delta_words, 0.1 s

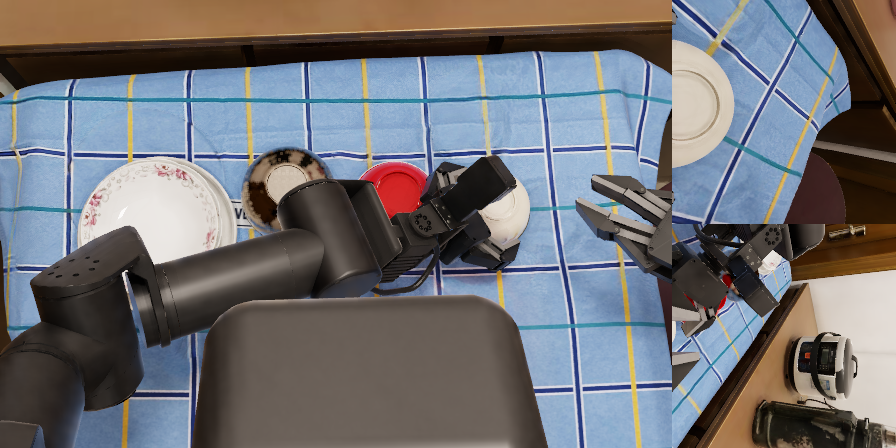R 282 878 223, -76 35 54, 58 0 82, 24. L 201 1051 255, 64 67 38, 54 -4 -84, 106. Camera 1084, 0 98 22, 100 0 0

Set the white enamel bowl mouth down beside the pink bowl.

R right 0 open 1 L left 32 up 33 near 11 tipaway 1 ccw 2 open 1
